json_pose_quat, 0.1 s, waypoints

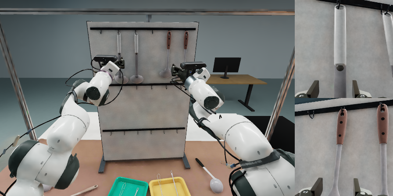R 568 -164 863, 92 29 27, 30 -95 0, 48. L 635 198 889, 94 -17 31, -18 -98 0, 51. Camera -394 -2 1057, 92 1 -38, 2 -100 0
{"right": {"position": [0.568, -0.164, 0.863], "rotation": [0.123, -0.596, -0.090, -0.789], "gripper": 0.048}, "left": {"position": [0.635, 0.198, 0.889], "rotation": [0.071, 0.587, -0.054, 0.805], "gripper": 0.051}}

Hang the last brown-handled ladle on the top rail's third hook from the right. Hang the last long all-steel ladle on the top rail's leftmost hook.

{"right": {"position": [0.569, -0.163, 0.864], "rotation": [0.124, -0.595, -0.095, -0.788], "gripper": 0.049}, "left": {"position": [0.633, 0.198, 0.894], "rotation": [0.064, 0.587, -0.052, 0.805], "gripper": 0.052}}
